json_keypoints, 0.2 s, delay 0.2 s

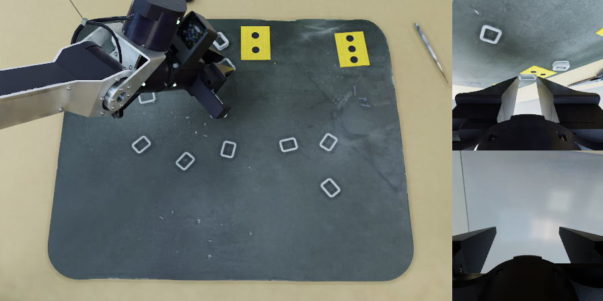R 233 -359 174, 98 -19 2, 19 97 -12, 88. L 366 2 49, 42 -58 -70, 82 58 1, 24. Camera -7 -5 706, 35 0 -94, -1 -100 -1
{"right": {"points": [115.1, -336.1, 171.4, 222.7, -411.2, 180.9, 243.1, -306.2, 167.5]}, "left": {"points": [316.0, 71.7, 132.4, 384.3, 14.5, 49.0, 348.6, -10.9, 48.7]}}

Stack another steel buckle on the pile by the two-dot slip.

{"left": {"points": [334.7, 74.4, 126.7, 399.5, 15.3, 42.6, 368.1, -6.6, 42.5]}}
